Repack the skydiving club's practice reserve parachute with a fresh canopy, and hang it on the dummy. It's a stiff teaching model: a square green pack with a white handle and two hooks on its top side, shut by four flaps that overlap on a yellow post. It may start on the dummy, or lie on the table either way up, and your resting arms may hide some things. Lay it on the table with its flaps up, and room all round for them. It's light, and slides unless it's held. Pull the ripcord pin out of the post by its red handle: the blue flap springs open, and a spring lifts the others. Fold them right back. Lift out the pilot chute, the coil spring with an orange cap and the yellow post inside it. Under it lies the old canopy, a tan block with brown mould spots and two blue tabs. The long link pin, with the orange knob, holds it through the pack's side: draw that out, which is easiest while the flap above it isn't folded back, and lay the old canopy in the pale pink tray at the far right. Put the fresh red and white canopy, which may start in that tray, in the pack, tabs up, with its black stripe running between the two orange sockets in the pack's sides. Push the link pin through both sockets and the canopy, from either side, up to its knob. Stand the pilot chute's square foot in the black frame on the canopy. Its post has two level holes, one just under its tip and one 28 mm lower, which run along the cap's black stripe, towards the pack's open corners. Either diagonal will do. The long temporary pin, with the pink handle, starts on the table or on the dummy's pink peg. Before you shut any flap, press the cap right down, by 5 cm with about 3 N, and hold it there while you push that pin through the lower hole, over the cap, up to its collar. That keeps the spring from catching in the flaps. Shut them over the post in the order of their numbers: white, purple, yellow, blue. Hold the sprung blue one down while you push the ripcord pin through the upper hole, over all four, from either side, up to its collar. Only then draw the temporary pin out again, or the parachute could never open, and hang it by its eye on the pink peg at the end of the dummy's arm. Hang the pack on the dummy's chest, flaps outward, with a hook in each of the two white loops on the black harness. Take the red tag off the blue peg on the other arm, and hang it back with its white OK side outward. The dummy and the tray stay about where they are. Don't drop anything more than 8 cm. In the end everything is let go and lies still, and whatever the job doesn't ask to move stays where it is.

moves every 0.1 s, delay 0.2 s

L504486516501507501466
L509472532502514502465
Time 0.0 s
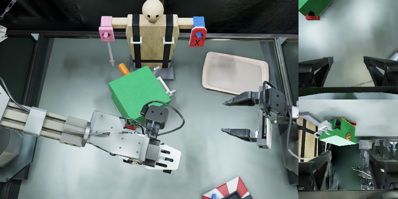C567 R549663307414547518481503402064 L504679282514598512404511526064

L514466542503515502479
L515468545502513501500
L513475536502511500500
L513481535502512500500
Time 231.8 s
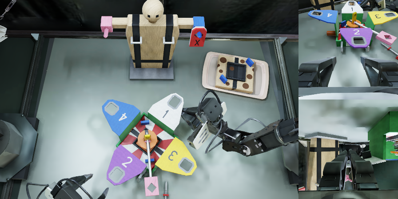C567 R524686322430543558436501423000 L469684269556547568423501564051

R487462491500501503500 L497505502503501502500
R484467484499501503500 L497505501503501502500
R482470479499500503500 L497504502503501501500
R479475476 L497505501503501501500
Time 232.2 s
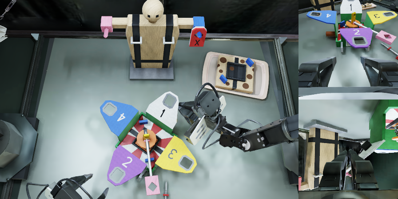C567 R521677321432543559436502424000 L469684269556547568423501564051

R477478474 L497505501503501502500
R476485472 L497504502503501502500
R476494471 L497505501503501501500
R479500475 L497504501503502501500
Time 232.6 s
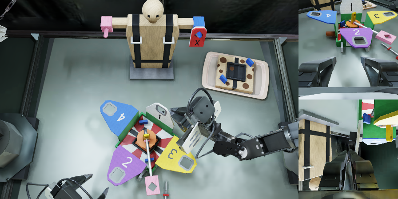C567 R514670314431542558436501423000 L469684269556547568423501563051

R483503480 L497505501503501502500
R489502484 L498504502503501502500
R492499484 L498504501503501501500
R508487477 L498504501503502501500
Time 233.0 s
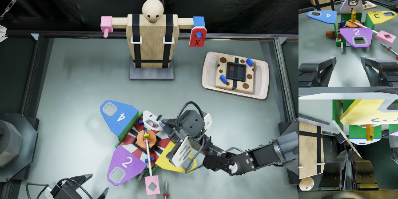C567 R508671306431543558436500424000 L469684269556547568423501564051

R523476470 L497505501503501501500
R534466465 L497504501503501501500
R539465466 L497504501502501501500
R527477479 L497504501502501501500
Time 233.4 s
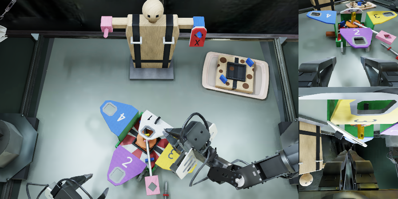C567 R512667298431542559436501424000 L469684269556547568423501564051

R513490491 L497504501503501502500
R504497500 L497504501503501502500
R501497502 L497505501503501501500
R501497502 L497505501503501501500
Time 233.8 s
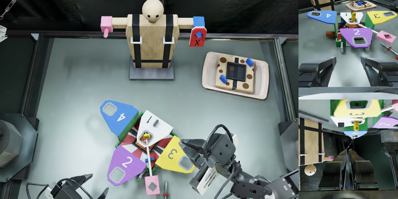C567 R520660290430542558436500423000 L469684269556547568423501564051

R501497502 L497505501503501502500
R501498502 L498504501503501501500
R500497502 L498504502503501501500
R501497502 L498504501503502501500
R501497502 L498504501503502501500
R501498501 L498504501503501502500
R501498502 L497505501503501502500
R500497502 L497505501503501502500
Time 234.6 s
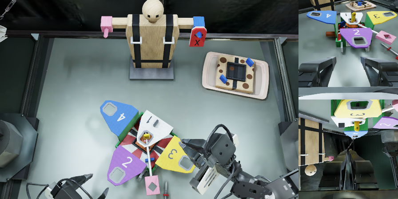C567 R520660291430542558436500423000 L469684269557547568423501564051

R501498502 L497504501503501501500
R500497502 L497504501503501501500
R500497501 L498504500502501501500
R500497502 L498504501503501501500
R501498501 L497505501503501502500
R500497501 L498504500502502502500
R500497502 L497505501503501501500
R500497502 L498504501503502501500
R500497502 L498504501503501501500
R500497501 L498504501503501501500
R501498501 L497504501503501501500
R500497501 L497504501503501501500
R508488496500499500500 L497504501503501501460
R516478492 L497504501503501502460
R524482484499497499500 L497504501502501501462
R528492479498496499500 L497505501503501501482
R528506480498496498500 L498504501503501501500
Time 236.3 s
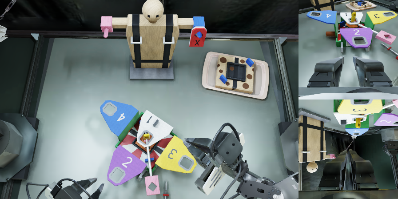C567 R524656289431543558436500423000 L469684269556547568423501564010

R527516482499496498500 L498504501502501501500
R522524485499497499500 L505506510503499502500
R519530487 L513507518503497502500
R515534490501498499500 L518504524503495501500
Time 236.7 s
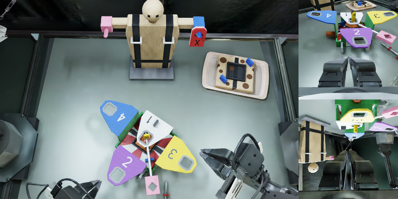C567 R533658283429546554440500420000 L469684269556547568423501563000

R512535491501498498500 L519499522502496501500
R508532494 L513488515
R504529496 L509478509
R502526498 L509472508
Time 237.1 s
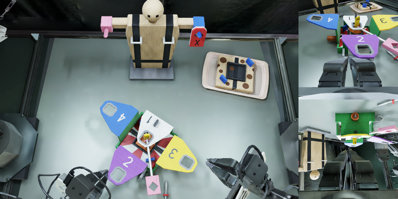C567 R538669279429547552440499420000 L475683277551547572419500559000

R501525499 L510472512
R501525499 L513475516
R501526499 L515477519
R501518500 L517483521
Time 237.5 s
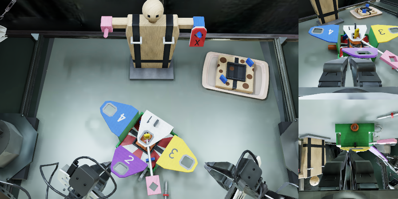C567 R538678279429547552441499420000 L478675281551547572419499559000

R501509500 L519486523
R502504500 L520494524
R502503501 L521499525
R501503501 L518504520
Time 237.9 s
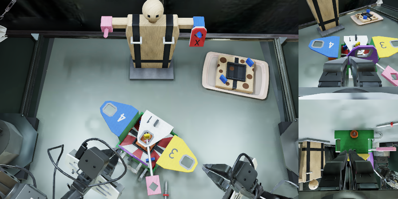C567 R538683279428547552441499419000 L484669289551547572419499558000

R502503500 L516506516
R502503501 L510506507
R502502501 L506506502502502502500
R502502501 L497496488502502501500
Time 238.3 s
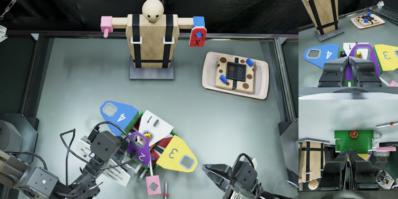C567 R538683279428547552441499419000 L489669296551547572418500558000

R502503501 L489489479
R502502501 L486484473
R502502501 L491488478
R502502501 L493490482
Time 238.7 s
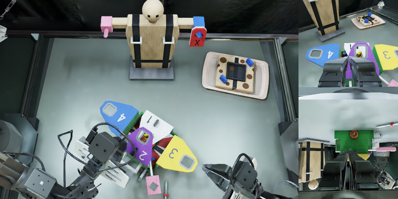C567 R538683279428547552441499419000 L487667294551547572418499558000

R502502501 L493491485
R502502501 L493491484
R502502501 L494492484
R502502501 L495494487
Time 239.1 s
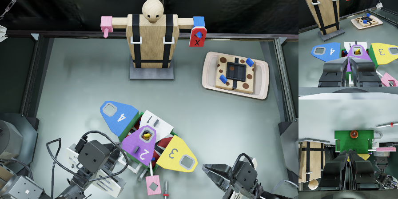C567 R538683279428547552441499419000 L484663289551547572418500558000

R501502501 L496495488
L497496489
L497496489
L497496489
